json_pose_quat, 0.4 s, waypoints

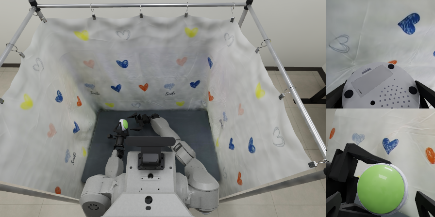R 520 186 162, -39 85 36, 92 31 26, 89. L 504 239 161, 98 -10 16, -13 28 95, 85. Camera -87 -35 1385, 52 -2 -86, -1 -100 2
{"right": {"position": [0.520, 0.186, 0.162], "rotation": [0.626, -0.236, -0.514, -0.537], "gripper": 0.089}, "left": {"position": [0.504, 0.239, 0.161], "rotation": [0.628, 0.417, 0.494, 0.432], "gripper": 0.085}}

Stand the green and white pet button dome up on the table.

{"right": {"position": [0.526, 0.183, 0.165], "rotation": [0.618, -0.246, -0.514, -0.541], "gripper": 0.090}, "left": {"position": [0.502, 0.250, 0.171], "rotation": [0.640, 0.374, 0.533, 0.409], "gripper": 0.045}}
